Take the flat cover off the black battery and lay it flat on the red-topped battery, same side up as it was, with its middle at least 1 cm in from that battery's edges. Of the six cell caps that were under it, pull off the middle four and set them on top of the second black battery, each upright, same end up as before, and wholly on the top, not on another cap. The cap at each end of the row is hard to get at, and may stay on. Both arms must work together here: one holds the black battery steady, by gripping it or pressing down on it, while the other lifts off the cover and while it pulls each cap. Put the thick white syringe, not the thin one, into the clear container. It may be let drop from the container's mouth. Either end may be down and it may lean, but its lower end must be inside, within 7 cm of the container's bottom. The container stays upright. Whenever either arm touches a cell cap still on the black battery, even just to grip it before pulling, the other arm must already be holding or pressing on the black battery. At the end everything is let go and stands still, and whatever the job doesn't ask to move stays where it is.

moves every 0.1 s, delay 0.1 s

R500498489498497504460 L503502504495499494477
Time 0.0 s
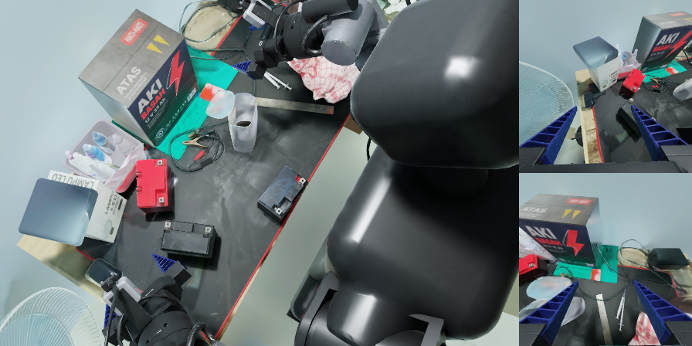C573 R486701388427562530537499593104e583693343 L436696262443557560573501568103e522671184

R499495478496494508460 L506503508490497488477
R502495473495492509460e534497500 L509499514488498489488
R503495472495492510460e540494506 L511500515488499489500
R505498471495491508460 L515502518489499488500
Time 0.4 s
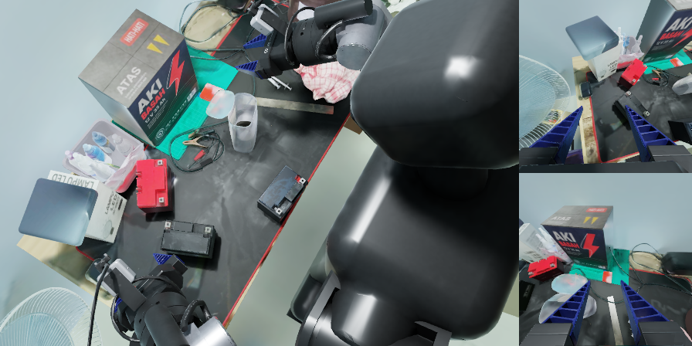C573 R486699378418554519528508596049e590693341 L439699265452573548569499572081e508670186

R506499469494491508460 L518503519489498488500
R508498472494492507475 L522505520489498488500
R510500473493493505494e535487506 L525505521490499489500e448479527
R510500473494493505500e536485510 L526505520491499491500e456478525
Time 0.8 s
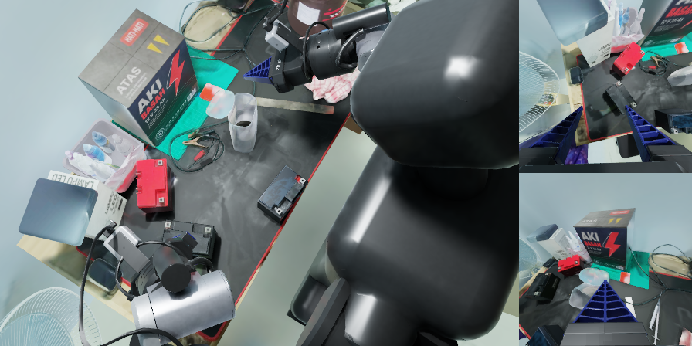C573 R488697366410544503513520597000e603690338 L448701272465588533566498575081e486666196

R512504470494492503500 L525506517491499492500
R514505472493492502500 L527506519493500493500
R515505474494492502500 L527506520495500494500e475488529
R517508476495493500500 L528506518495500494500e476482526
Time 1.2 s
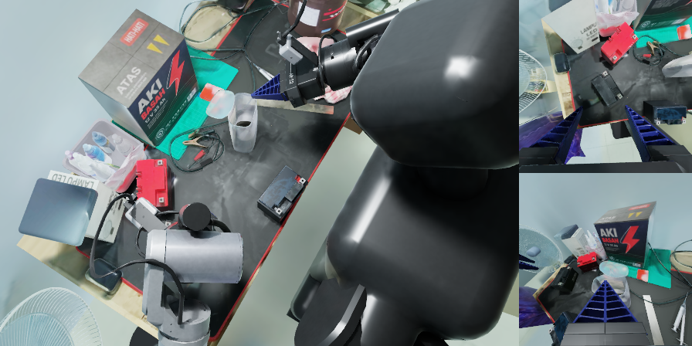C573 R493698352409538487499530595000e616684340 L461704281477595521564498577081e471661210

R518510476494494499500 L526506516495500495500
R518510476495494499500 L527506517496500496500
R519512477495493498500 L528507517496500496500e485488531
R520513478495493497500 L528506516496500497500e487488531
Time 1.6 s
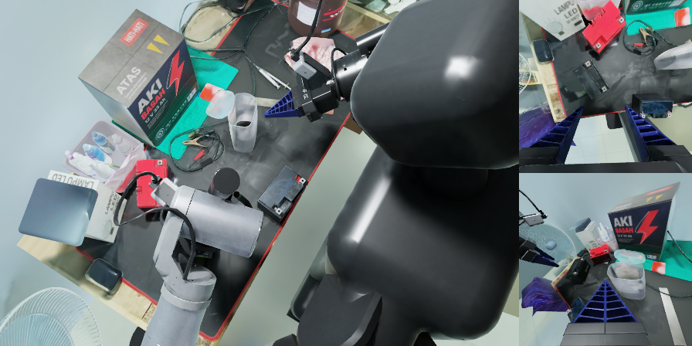C573 R501701342411538475490537592000e624678338 L473707288484598515562499578081e464657222

R520513480496494497500 L527506516497500497500
R521513480496494497500 L528507516497500497500
R522515481496494496500 L528507516497500498500e496496533
R522516482497495496500 L528506516498501498500e497494533
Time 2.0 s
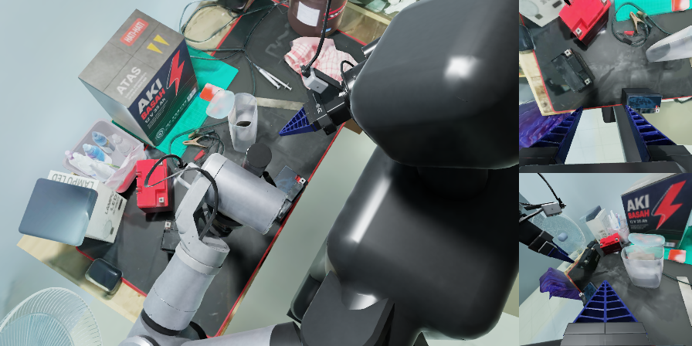C573 R509707334415540465483543589000e630673338 L484709294487599510561500579081e462656235

R522515482497495496500 L528506516498500498500
R523515483497495495500 L528506516
R523516484498494495500 L528506516498500499500e503496533
R523517484498494495500 L528507515e503493532
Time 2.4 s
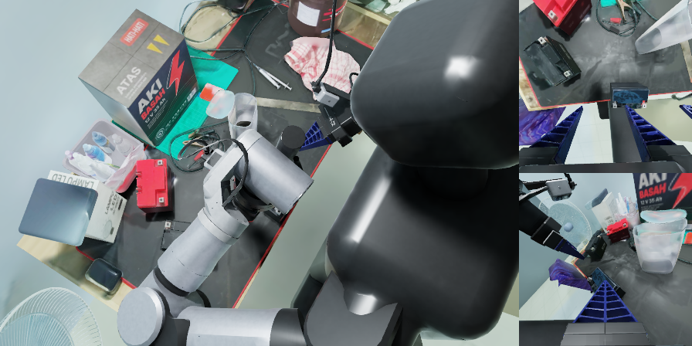C573 R517712328420543458479546586000e634669337 L495712300490599508561500579081e462656247

R522516485498495495500 L525506514499501499500
R514510490498497497500 L516504509
R508509491498498498500 L512503508e500489516
R506511491499498498500 L514503509e499484519
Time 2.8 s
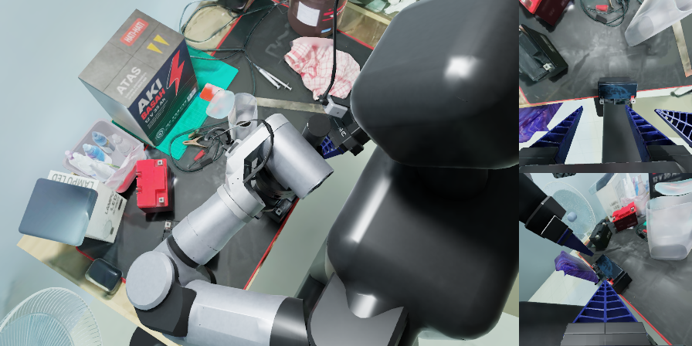C573 R524717323425545452476549584000e636667337 L505714306492599507561499579081e464655258

R505511491499498498500 L513503508
R504509493 L511503506
R502506495 L507501504e499485510
R499505496500499499500 L504501503e496479509
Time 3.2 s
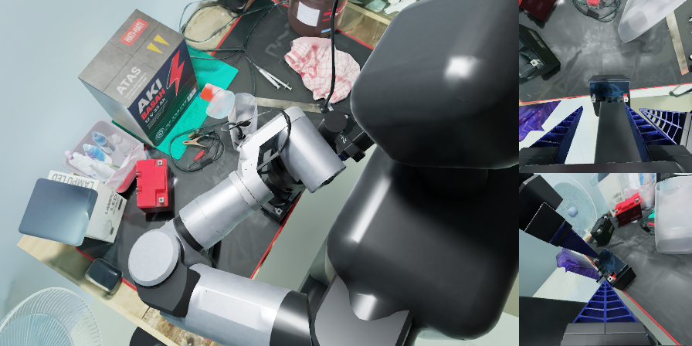C573 R526721320427546450475550583000e636667336 L510715308492599507561499579081e465651263

R497505496 L502501503499500500500
R497505497 L504501502
R497505497 L504501502e499484508
R497504497 L504501502e498479508
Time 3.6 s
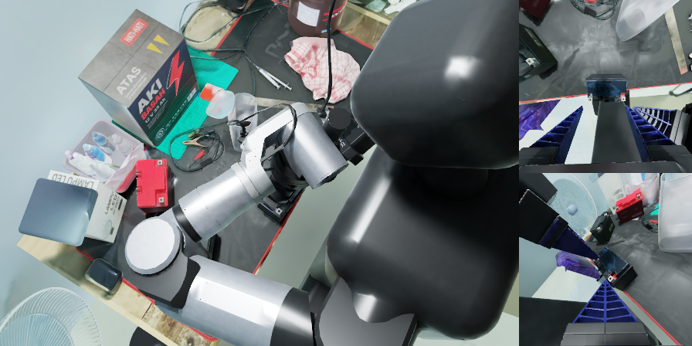C573 R525723319428547450475550583000e635668336 L511715309492600506561500579081e464647266

R497504497 L500500502
R498504497 L502500502
R498503498 L503500501
R499501499 Le500490504
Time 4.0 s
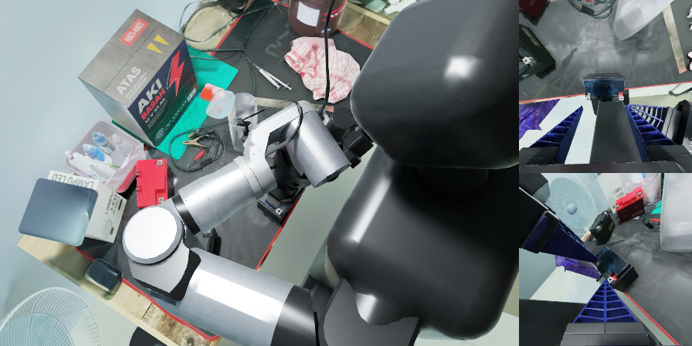C573 R524724318428547449475550583000e634669335 L512715310492599507561500579081e464642268

Le499490503
hold
hold
hold
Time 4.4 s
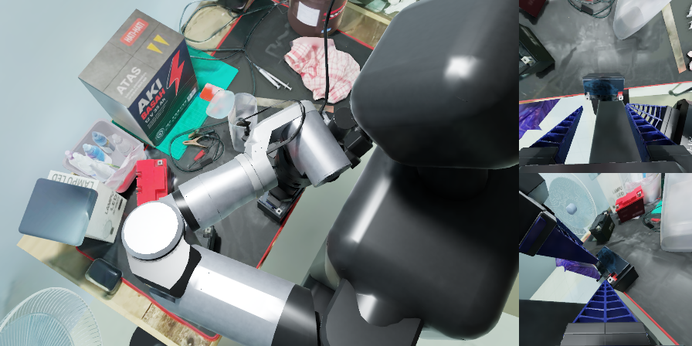C573 R524724318428547449475550583000e634670335 L513715310492599506562500579081e464640269

R497505498 L500512500
R495509496 L500522499
R496506497 L502517497
R498504498 L502513498
R498505499 L501514500
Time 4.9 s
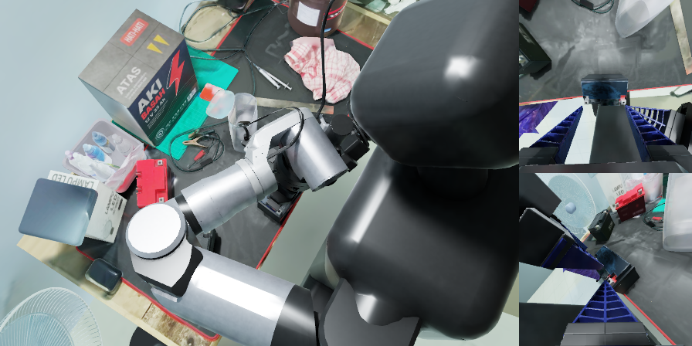C573 R523727316428547450475550583000e632671335 L512721310492599506561500579081e465643268

R498505499 L501515498
R498503499 L501511499
R499502499 L502509499
R500502500 L501508500
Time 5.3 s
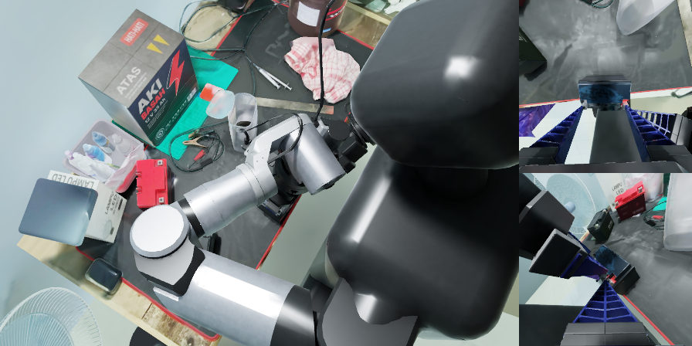C573 R522728316428547450475550583000e632672334 L512726309492599506561500579081e465646268

R500503500 L501507500
R499502500 L501506500
R499501499 L502505500
R500503500 L501505500
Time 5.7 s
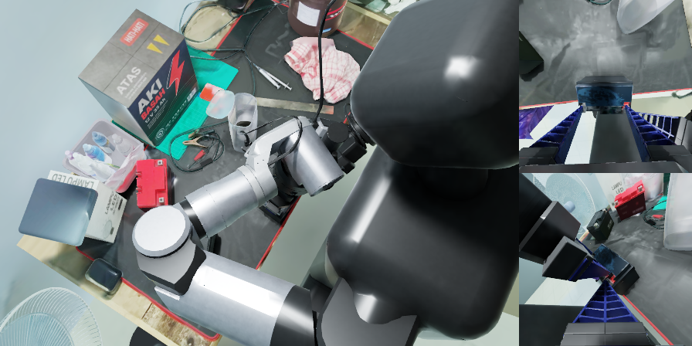C573 R522729316427547450475550583000e631672334 L512729309492599506561500579081e465647268

R500504500 L501506500
R501504500 L501505500
R502504500 L501502500500501500484
R502504501 L501501500500501500484
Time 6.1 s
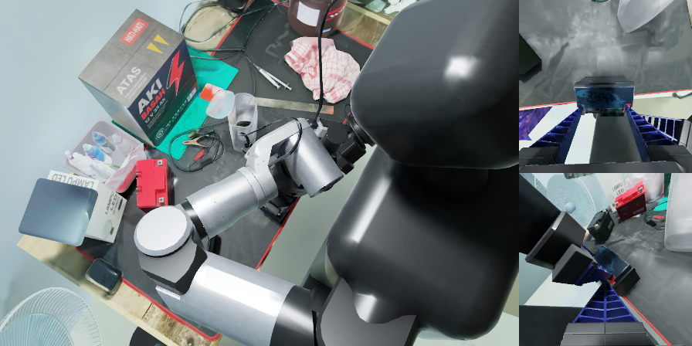C573 R521729316427546449474550583000e631673334 L512730310492599507561500579075e466648268

R502504501 L501501499500501500491
R502504501 L501501499500500500491
R502504501 L501500499500500500491
R502504501 L501500499
R502504501 L501500500
R502504501 L500500500
R502504501
R502504501
R502504501
R502504501
R502504501
R502504501 L500490500
R502504501 L499480500
R502504501 L488479501500499500490
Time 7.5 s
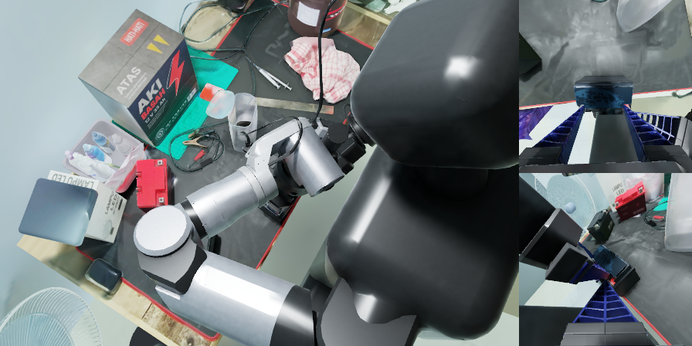C573 R521729316427546449474550583000e631673334 L513728309492600506561500579075e465647267

R502504501 L476483505501497501490
R502504501 L468490505501496501490
R502504501 L465496506501496500490
R502504501 L464499505501495500490
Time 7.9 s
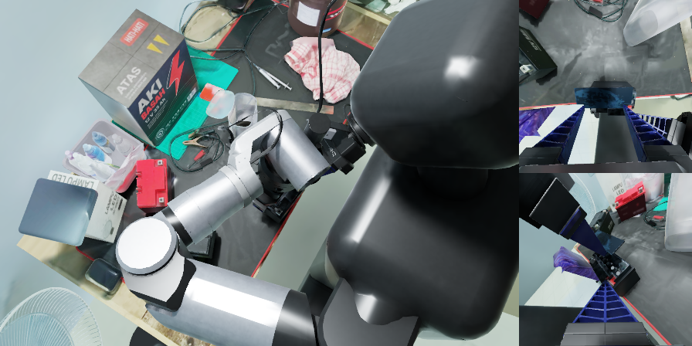C573 R521729316427546449474550583000e631673334 L501723310492600506558500581075e461642262

R502504501 L465500504501495500490
R502504501 L465500504500495500490
R502504501 L464500504500495501490e496501485
R502504501 L464499505501495501490e497503486
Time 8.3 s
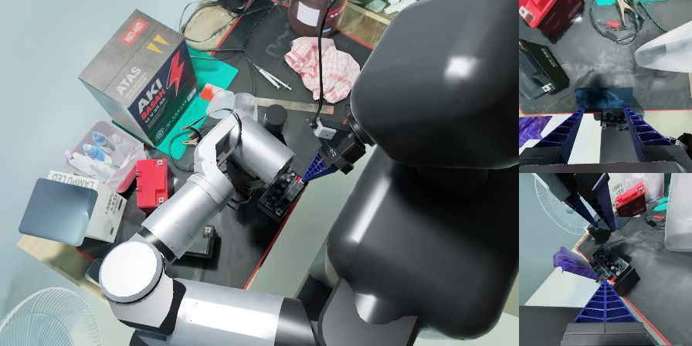C573 R521729316427546449474550583000e631673334 L489723311492600505554500584075e458640255

R502504501 L464500504500495500490
R502504501 L464499504500495500490
R502504501 L464499504501495500490
R502504501 L464500504501495500490
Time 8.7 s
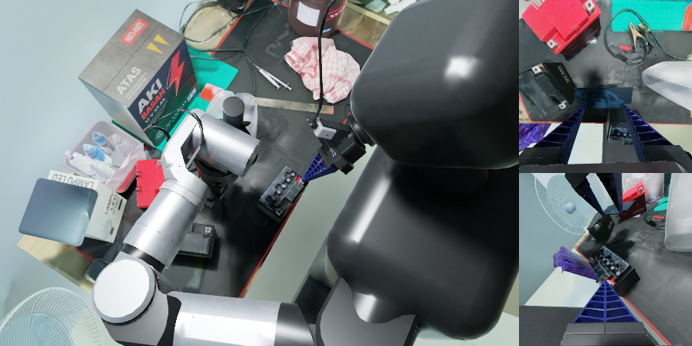C573 R521729316427546449474550583000e631673334 L473723313491599505548500588075e457639251

R502504501 L463500503500495501490
R502504501 L463499503500495501490
R502504501 L463499504500495500490
R502504501 L463498505501494500490e501504501
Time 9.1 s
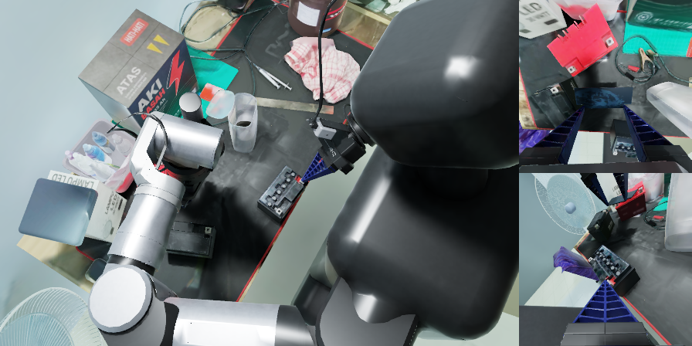C573 R521729316427546449474550583000e631673334 L458724313491600504543501590075e457639249

R502504501 L463498505501494501490e501505502
R502504501 L465500503500495500490
R502504501 L466499503500496500490
R502504501 L477498503500497501490
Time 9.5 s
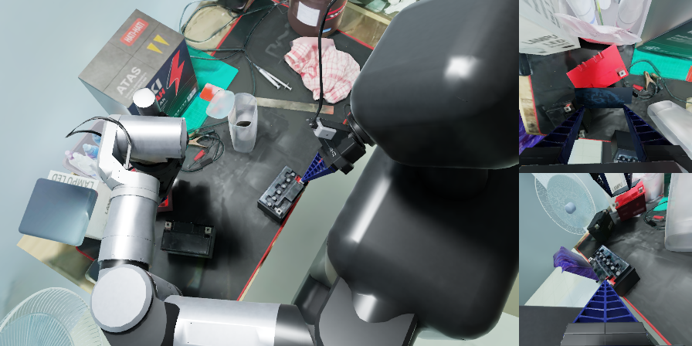C573 R521729316427546449474550583000e631673334 L444724314491600503537500593075e457640250

R502504501 L482500504501497501490
R502504501 L483503504
R502504501 L483503502500498500490
R502504501 L490506502
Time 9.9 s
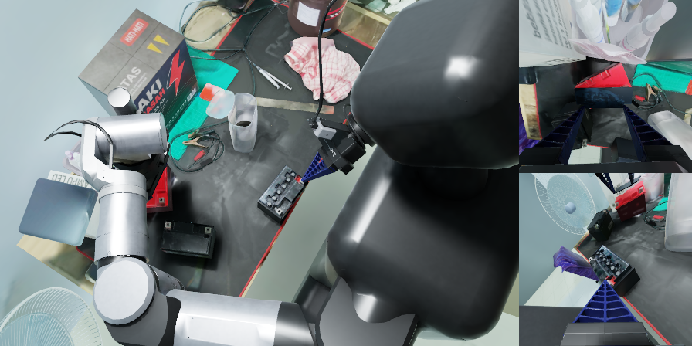C573 R521729316427546449474550583000e631673334 L437725315491600503534500594075e458640253

R502504501 L495507503
R502504501 L498507502
R502504501 L498507500
R502504501 L498506500
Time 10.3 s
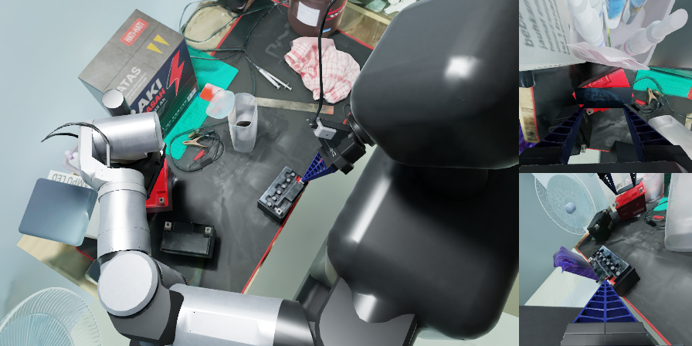C573 R521729316427546449474550583000e631673334 L436727316491600503533500594075e458642254

R502504501 L498505500
R502504501 L499505500
R502504501 L499505500
R502504501 L499505500
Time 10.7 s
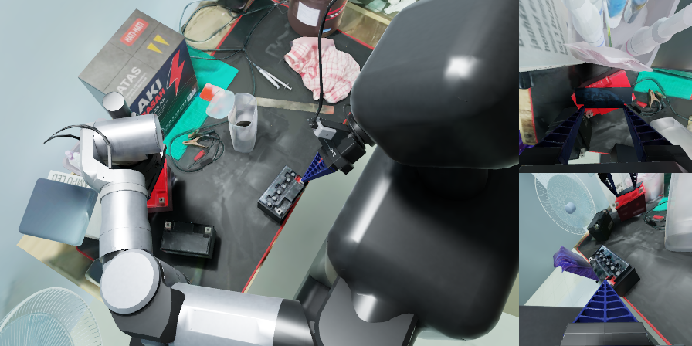C573 R521729316427546449474550583000e631673334 L436730316491600503533500594075e459643255

R502504501 L499503500
R502504501
R502504501
R502504501
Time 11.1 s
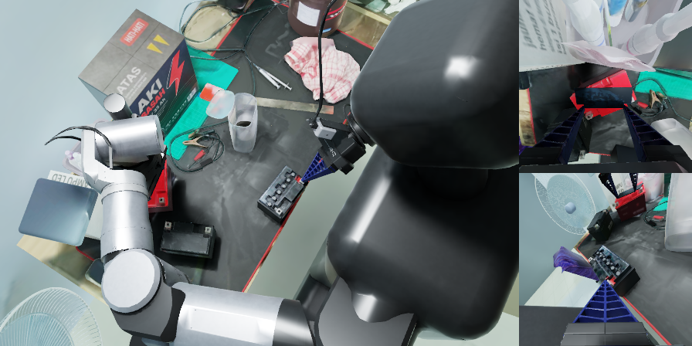C573 R521729316427546449474550583000e631673334 L436730316491600503533500594075e459643255

R502504501
R502504501
R502504501
R502504501
R502504501 L499500500500499500514
R502504501 L499500500500499500509
R502504501 L500500500500500500505
R502504501
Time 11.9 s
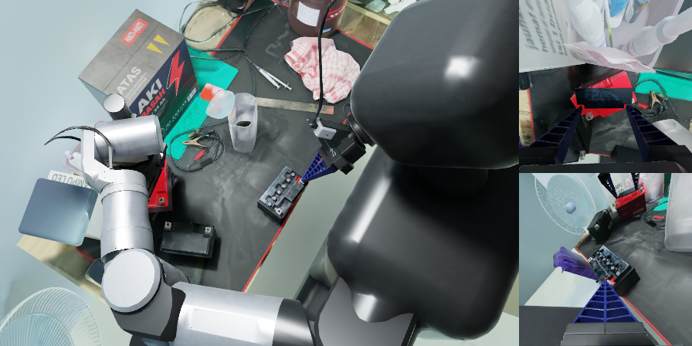C573 R521729316427546449474550583000e631673334 L436730316490599503533500594084e459643255

R502504501
R502504501
R502504501 L501490500
R502504501 L501480500
R502504501 L510478500501501501500
R502504501 L521483499501503501500
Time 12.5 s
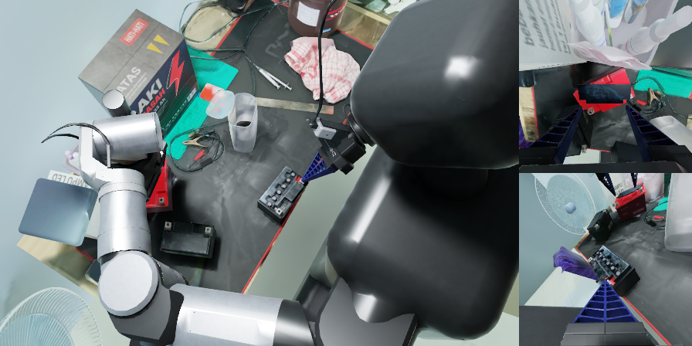C573 R521729316427546449474550583000e631673334 L438725315490599503533500594084e458641253

R502504501 L529492497500505500460
R502504501 L531497496500505501460
R502504501 L533500494500505501460
R502504501 L534500494500505500460
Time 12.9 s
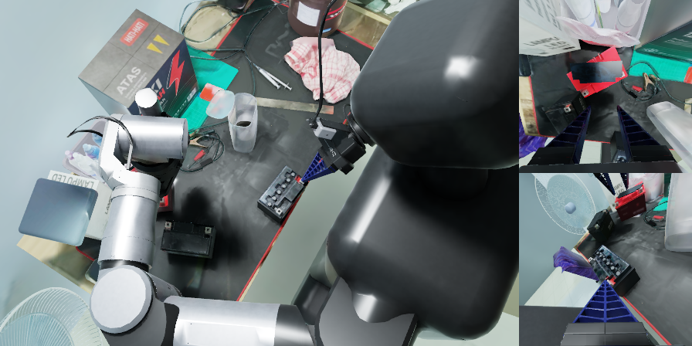C573 R521729316427546449474550583000e631673334 L449723314490599504538500592045e457640249

R502504501 L534500494500505500473e501508493
R502504501 L533501494500505500489e501510495
R502504501 L535501495501505500500
R502504501 L534500496501505501500
